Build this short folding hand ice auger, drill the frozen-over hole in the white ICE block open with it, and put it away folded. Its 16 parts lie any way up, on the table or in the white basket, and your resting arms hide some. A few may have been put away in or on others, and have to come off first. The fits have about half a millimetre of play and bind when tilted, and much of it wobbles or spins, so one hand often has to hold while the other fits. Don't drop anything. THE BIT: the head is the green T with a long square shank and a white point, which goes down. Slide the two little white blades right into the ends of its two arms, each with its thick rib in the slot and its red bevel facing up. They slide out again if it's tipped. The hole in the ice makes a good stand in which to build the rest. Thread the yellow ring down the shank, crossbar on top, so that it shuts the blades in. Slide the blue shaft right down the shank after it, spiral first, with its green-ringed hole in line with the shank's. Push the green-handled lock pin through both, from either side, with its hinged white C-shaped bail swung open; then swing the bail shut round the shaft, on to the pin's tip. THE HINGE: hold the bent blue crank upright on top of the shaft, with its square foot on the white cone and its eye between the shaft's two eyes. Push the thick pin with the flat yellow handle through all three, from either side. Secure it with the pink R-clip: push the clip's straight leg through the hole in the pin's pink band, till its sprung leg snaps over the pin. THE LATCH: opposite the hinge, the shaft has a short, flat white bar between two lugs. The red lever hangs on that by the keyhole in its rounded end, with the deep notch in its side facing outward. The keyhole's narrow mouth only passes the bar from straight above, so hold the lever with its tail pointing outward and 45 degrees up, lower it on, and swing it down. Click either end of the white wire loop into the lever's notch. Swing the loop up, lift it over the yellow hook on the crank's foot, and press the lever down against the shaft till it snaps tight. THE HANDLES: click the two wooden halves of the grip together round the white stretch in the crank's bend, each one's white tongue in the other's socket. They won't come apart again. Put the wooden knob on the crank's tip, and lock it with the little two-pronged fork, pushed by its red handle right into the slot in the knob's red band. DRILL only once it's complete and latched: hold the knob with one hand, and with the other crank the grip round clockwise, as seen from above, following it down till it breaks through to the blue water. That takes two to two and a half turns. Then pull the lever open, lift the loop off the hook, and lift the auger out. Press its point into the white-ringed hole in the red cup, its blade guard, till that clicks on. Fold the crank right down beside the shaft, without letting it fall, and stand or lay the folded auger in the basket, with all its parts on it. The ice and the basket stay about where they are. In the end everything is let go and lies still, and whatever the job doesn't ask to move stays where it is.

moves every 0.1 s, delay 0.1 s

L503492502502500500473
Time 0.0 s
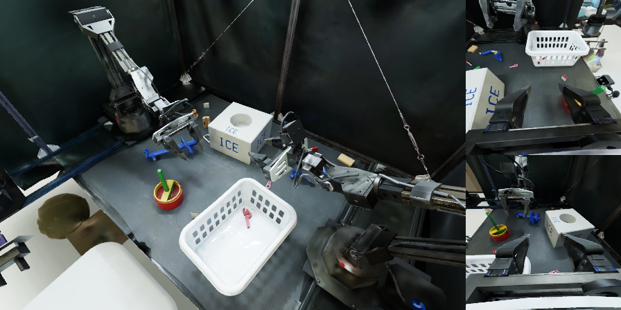C547 R520619363432524569571495571062 L473633368565545439433497426061

L505484504504499500473
L507481508509500501484
L506482511512502502500
L502491513514505504500
L500498513515507505500
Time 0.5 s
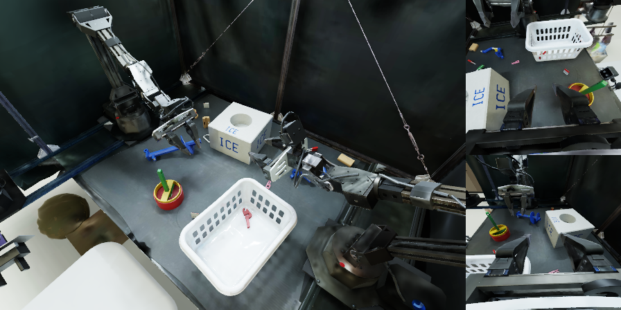C547 R520619363432524569571495571062 L473632371560558445430506429034

L495502509512509507500
L492504506510511507500
L490505502508513507500
L488506500507514507500
L487506496505515507500
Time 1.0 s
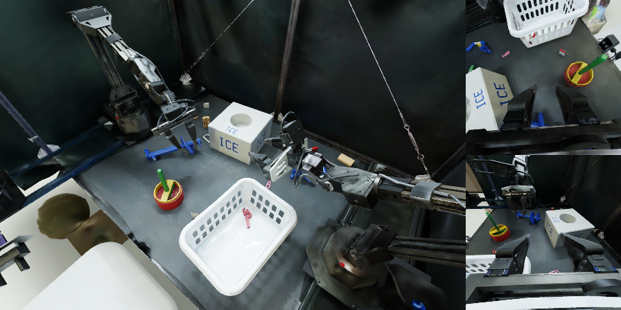C547 R520619363432524569571495571062 L468637375543574448416511447034

L486506495503516507500
L486504492501517507500
L486503490499518506500
L486502488497518505500
L485502486495518505500
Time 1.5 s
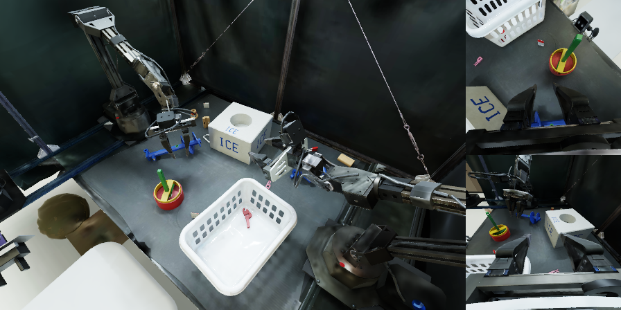C547 R520619363432524569571495571062 L460641372521581445404505472034

L486501483493517504500
L487501481492517503500
L489502478492515502500
L492504478492512502500
L493504479492509502500
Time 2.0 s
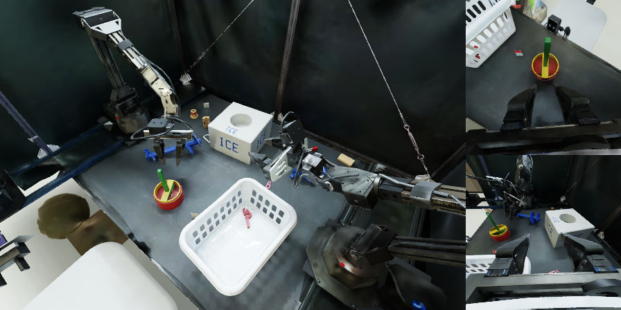C547 R520619363432524569571495571062 L452645365497576435400499503034

L496500486494505501500
L498499488496502500500
L501500488
L500502488
L500502489
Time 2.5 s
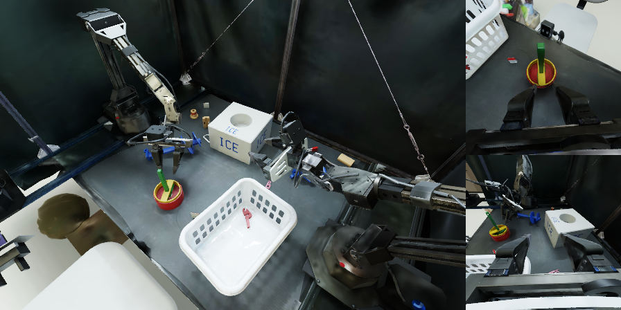C547 R520619363432524569571495571062 L449649360492573432401498510034

L502500490498501499500
L502501491
L502500491
L502499491
L502496493
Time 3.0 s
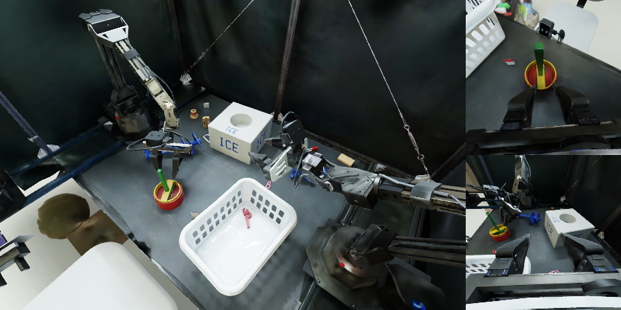C547 R520619363432524569571495571062 L449652358491573432401498511034

L502495495
L503494496
L503494496
L503494496
L503493496
L502495497
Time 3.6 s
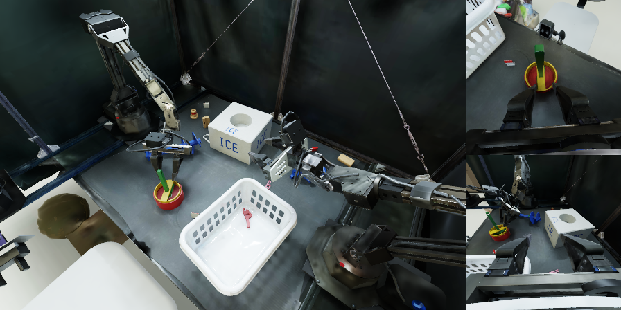C547 R520619363432524569571495571062 L449652357491573432401498511034

L501497498
L501498499
hold
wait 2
L501503496
L503507492
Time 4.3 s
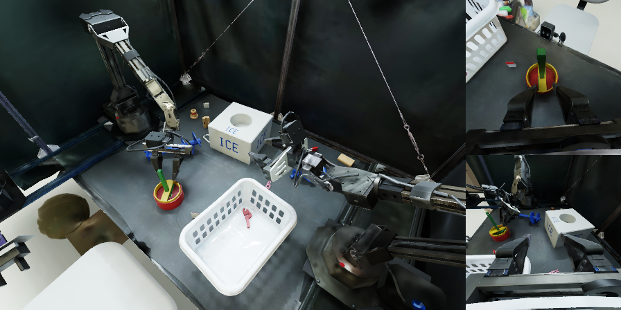C547 R520619363432524569571495571062 L450651356492572431401499511034

L502509491
L501509492
L500509494
L500508494
L499509494
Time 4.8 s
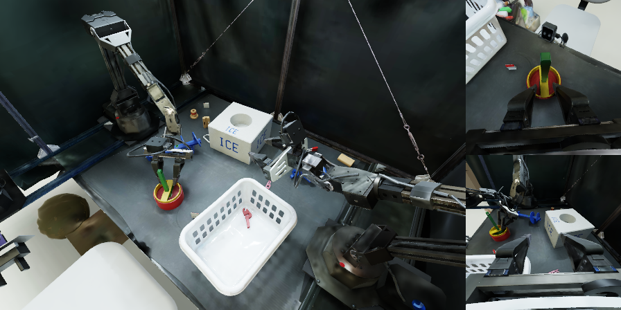C547 R520619363432524569571495571062 L450653353492572431401499511034

L499508494
L499507496
L500504498
L500503500
L500503500
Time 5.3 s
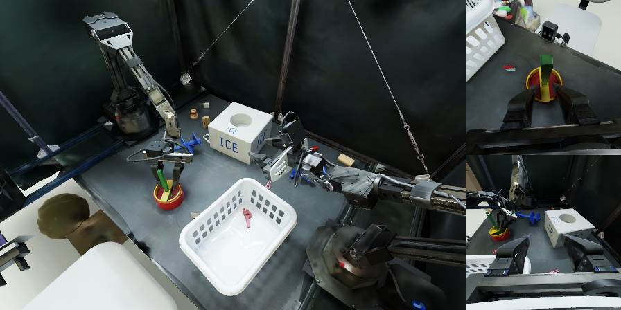C547 R520619363432524569571495571062 L450655351492572431401499511034

L500502500
L500502500
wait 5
L500501501500500499466
L500500500500500499466
L499500500500500499480
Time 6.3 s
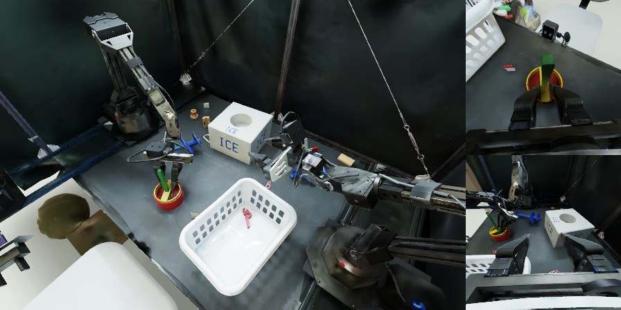C547 R520619363432524569571495571062 L450656351492572431401500511020

L499500501500500500481
L499500501500500500481
L499500501500500500481
L499497501
L499493501
L499485501
L500477500
L501472499
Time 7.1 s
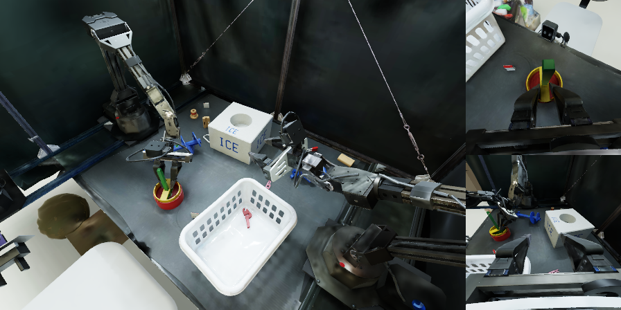C547 R520619363432524569571495571062 L450654351492573432401499511020

L502469498
L503469498
L503469498
L503469497
L503469498
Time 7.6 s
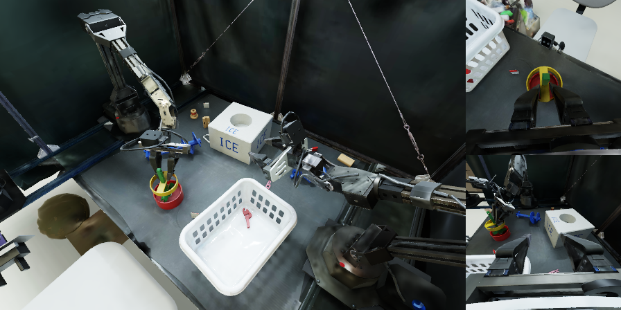C547 R520619363432524569571495571062 L450644351492573432401498511020

L503468498
L502469498
L503469498
L503469498
L503469498
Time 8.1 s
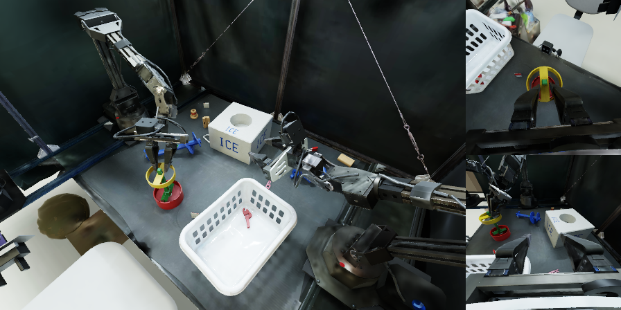C547 R520619363432524569571495571062 L450633351491573432401499511020

L503468498
L503477498
L502486498
L503491499
L502491498
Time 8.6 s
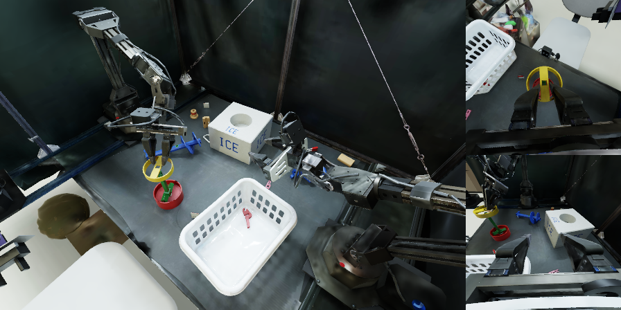C547 R520619363432524569571495571062 L450626351491573432401499511020

L503492498
L502492498
L502494499
L501496499
L501498500
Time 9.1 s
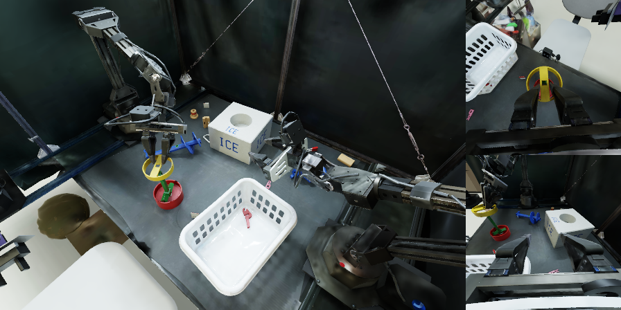C547 R520619363432524569571495571062 L450625351492573432401500511020

hold
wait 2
L502490499
L504482498499499500490
L518483502498496500490
L531490507497494501490
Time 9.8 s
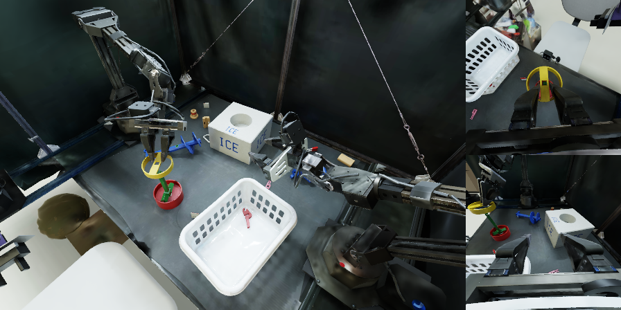C547 R520619363432524569571495571062 L451621350493572431401500511020

L529497508498494501490
L529512510499494502490
L529522509499494501490
L530527510499493501490
L530532515500492502490
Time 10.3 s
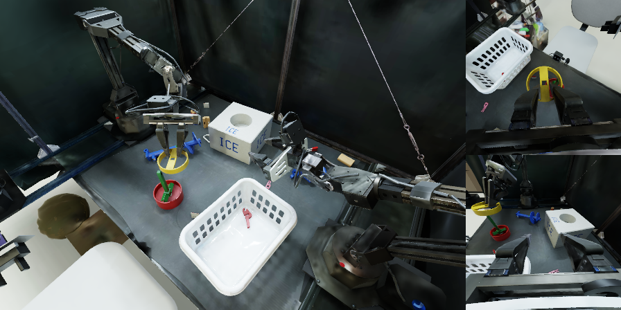C547 R520619363432524569571495571062 L463620353499569427400501502020

L527537516500492503490
L524538516501493503490
L522539518501493503490
L520541519501493502490
L518540519501493502490
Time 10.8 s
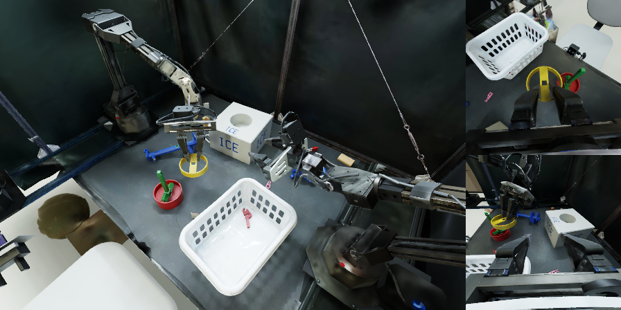C547 R520619363432524569571495571062 L475631358506568427400501492020

L515541520502492503490
L513543521502492503490
L511543520502493503490
L508540518502495503490
L504536515502496503490
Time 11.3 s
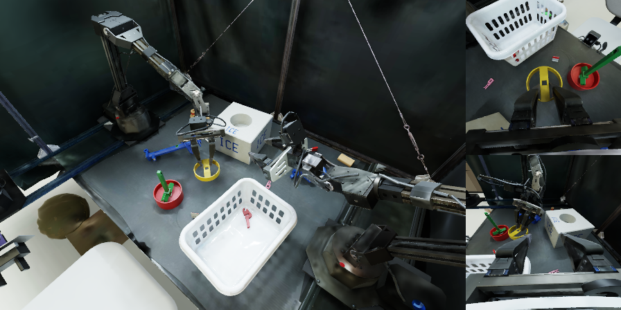C547 R520619363432524569571495571062 L482645365514568428402501483020

L501533513502496503490
L499528512502497503490
L497521509502498503490
L496520507502499503490
L496519505
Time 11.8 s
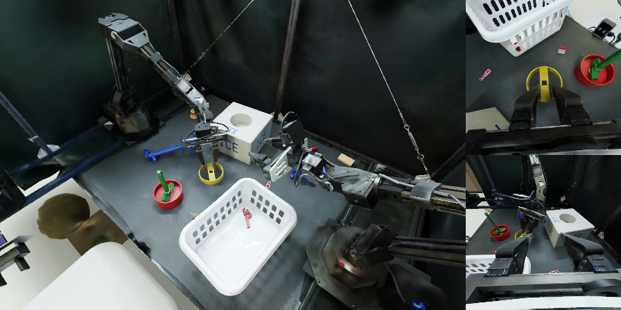C547 R520619363432524569571495571062 L484653368516569429402501479020

L496520505
L495519505
L495520505
L495519506
L495518506
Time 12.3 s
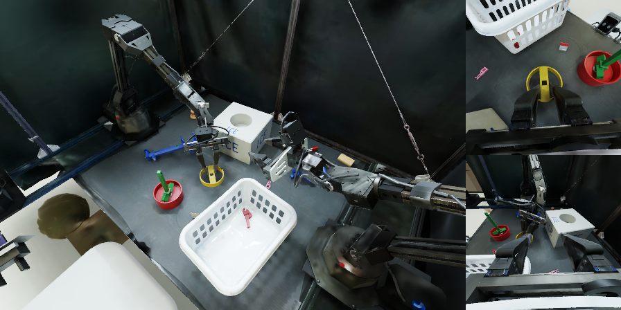C547 R520619363432524569571495571062 L484657368516569430402501479020

L495515506
L495512505
L495511505
L495510505
L494510505
L494510505
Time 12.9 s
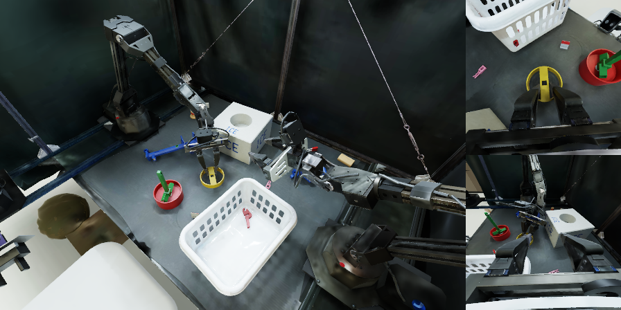C547 R520619363432524569571495571062 L484659368516569430402501479020

L496507504
L498505503
L498503501
hold
hold
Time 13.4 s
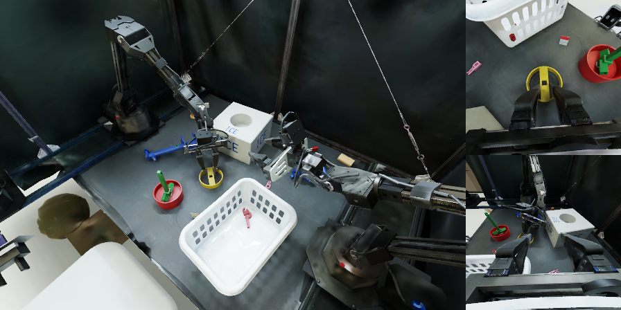C547 R520619363432524569571495571062 L483661370515570430402500479020

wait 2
L500501500
L500504500
L501505500
L501505500
L501505500
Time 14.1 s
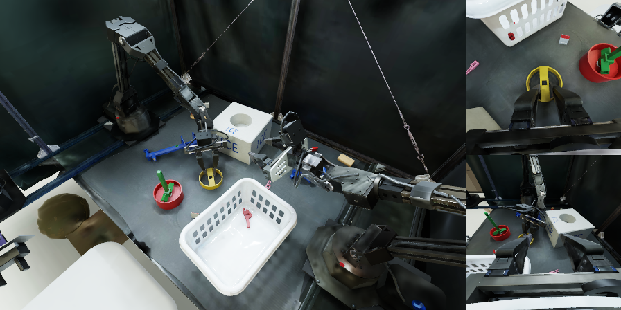C547 R520619363432524569571495571062 L483663370515570430402499479020

L500506500
L500503500
L500502501
L499502501
L499502501
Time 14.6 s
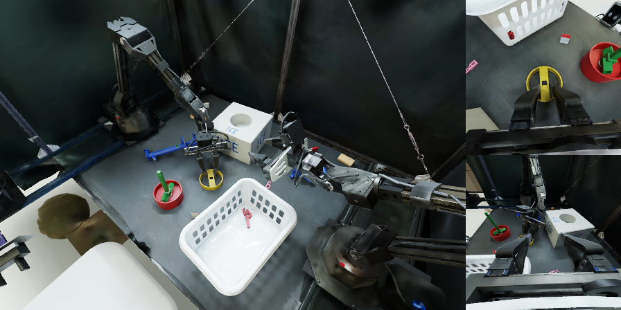C547 R520619363432524569571495571062 L483664369515570430402499479020

L500500500
hold
L500499500
L500498499
L501498499
L501496499
L501496499
L501495498
L502493497
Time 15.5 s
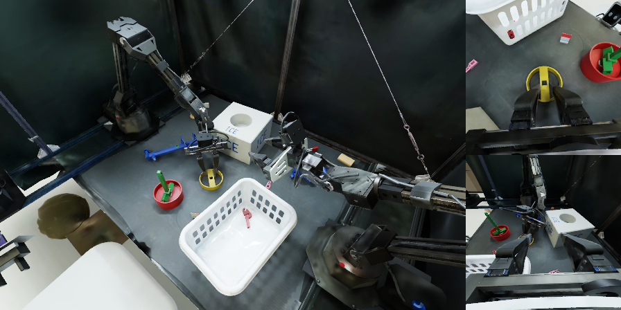C547 R520619363432524569571495571062 L483664370515570430402499479020

L501493497
L502493498
L502493497
L502494497
L502494497499500499514
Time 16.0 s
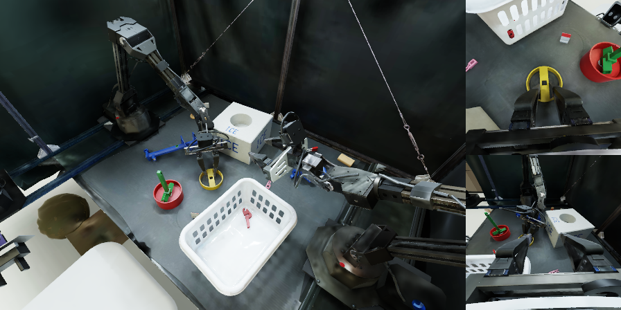C547 R520619363432524569571495571062 L483664370514571431402499478020

L502494497499500499512
L502494498499500499509
L502494498
L502495498
L502495498
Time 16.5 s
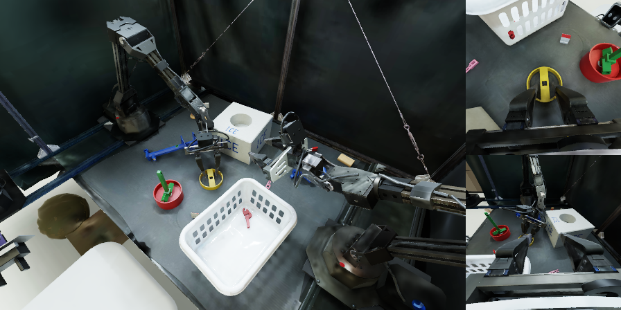C547 R520619363432524569571495571062 L483663370514571431402499478030

L501498499
hold
hold
hold
R490499506498499496465 L498493506
R480498512496498491465 L497487513
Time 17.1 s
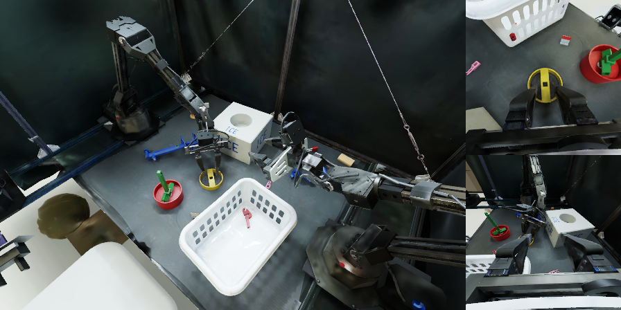C547 R520619363433525569571495570055 L484662369515570430402499479030

R467494515495496488479 L494483515501499499488
R459492514494494487500 L491484518502498499488
R464491510495495490500 L491488514502498500493
R464492506495494490500 L484490515506496499500
R460492504495493489500 L476490517509493499500
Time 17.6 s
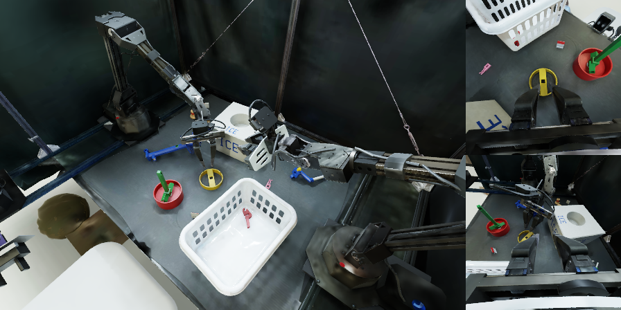C547 R507621368436545562565489575028 L481653373517571431402502478019

R463492502496493491500 L477492514509494498500
R462491498496492492500 L477498512510495498500
R460493495494491491500 L477504515511493498500
R464492494495492493500 L481506514509493498500
R463492490495491493500 L484506512508494497500
